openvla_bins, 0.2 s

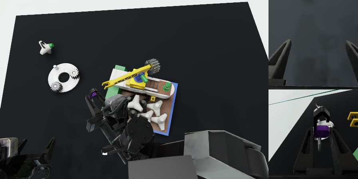R -117 21 461, -60 -72 35, 75 -34 57, 21. L -291 158 496, -2 -51 86, 100 -7 -1, 81. Camera 677, 0 -30 -95

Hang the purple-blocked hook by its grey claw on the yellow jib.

132 125 131 128 128 129 0 127 129 128 128 128 127 222
